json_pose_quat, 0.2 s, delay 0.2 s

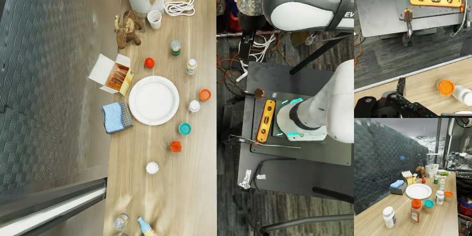R 326 -108 301, -21 15 -96, 14 98 13, 83. Camera 473 254 932, 4 -17 -99, -98 -18 -1
{"arm": {"position": [0.326, -0.108, 0.301], "rotation": [0.112, -0.062, -0.989, -0.071], "gripper": 0.083}}

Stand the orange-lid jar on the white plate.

{"arm": {"position": [0.365, -0.070, 0.247], "rotation": [0.064, 0.057, -0.995, -0.042]}}
